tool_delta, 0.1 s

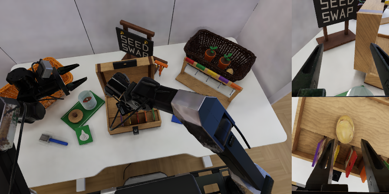R -61 643 303, -20 91 35, 87 0 49, 40. L -250 567 399, 83 6 55, 55 0 -83, 70. Camera 757, 0 89 46, 100 0 0

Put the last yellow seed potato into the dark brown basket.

R499499516500500500506 L500500500500500500501
